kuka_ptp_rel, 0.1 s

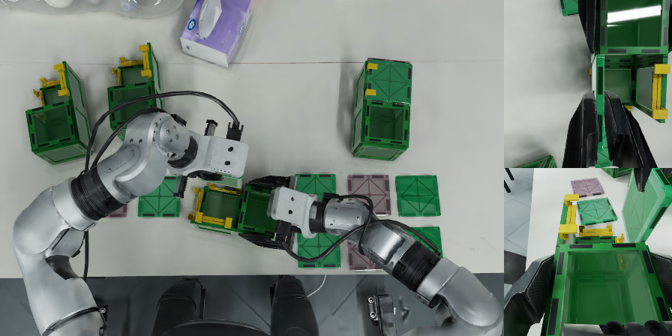R joints -51 -65 66 -14 54 1 29, 244 -13 78, 13 90 -42, 99 -14 1, 81. L joints -81 48 -57 -1 -20 48 -76, 291 37 119, -7 -43 -90, -99 15 1, 6. Camera 123 -20 860, 24 1 -97, 4 -100 0

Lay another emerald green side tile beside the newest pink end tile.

R: PTP_REL {A1 0.12, A2 -0.12, A3 -0.01, A4 -0.30, A5 0.08, A6 0.11, A7 -0.43}
R: GRIP(65.9)
L: PTP_REL {A1 -0.03, A2 0.03, A3 -0.07, A4 -0.01, A5 -0.10, A6 -0.04, A7 0.06}
L: GRIP(0.0)
